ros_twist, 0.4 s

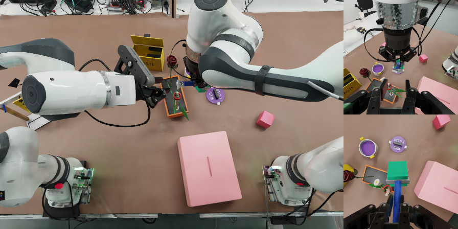R 295 -64 372, 0 0 -100, -84 -54 0, 16. L 220 49 482, 39 -64 -66, -84 -54 3, 38. Camera -77 22 1045, 34 0 -94, -1 -100 0

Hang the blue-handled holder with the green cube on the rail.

right_twist: {linear: {x: 0.000, y: 0.000, z: 0.000}, angular: {x: 0.00, y: 0.00, z: 0.00}}
right_gripper: {position: 0.000}
left_twist: {linear: {x: 0.000, y: 0.001, z: -0.001}, angular: {x: 0.00, y: 0.00, z: 0.00}}
left_gripper: {position: 0.038}
